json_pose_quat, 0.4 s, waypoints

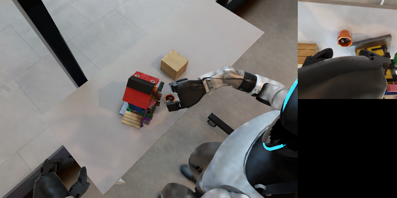R 269 -88 78, 49 3 -87, -5 100 1, 52, tips -22 54 131, -25 114 125, -51 43 53. L 294 280 222, 27 -67 -69, 96 27 11, 25, tips 20 64 126, 15 90 124, 47 33 51. Camera 134 191 719, 28 -30 -91, -73 -68 0
{"right": {"position": [0.269, -0.088, 0.078], "rotation": [0.252, -0.022, 0.967, 0.010], "gripper": 0.052, "thumb": [-0.022, 0.054, 0.131], "index": [-0.025, 0.114, 0.125], "middle": [-0.051, 0.043, 0.053]}, "left": {"position": [0.294, 0.280, 0.222], "rotation": [0.340, 0.572, 0.721, -0.194], "gripper": 0.025, "thumb": [0.020, 0.064, 0.126], "index": [0.015, 0.090, 0.124], "middle": [0.047, 0.033, 0.051]}}

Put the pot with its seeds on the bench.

{"right": {"position": [0.272, -0.093, 0.080], "rotation": [0.256, -0.015, 0.967, 0.005], "gripper": 0.059, "thumb": [-0.022, 0.055, 0.131]}, "left": {"rotation": [0.339, 0.573, 0.720, -0.194], "gripper": 0.030, "thumb": [0.020, 0.065, 0.126], "index": [0.015, 0.090, 0.123]}}
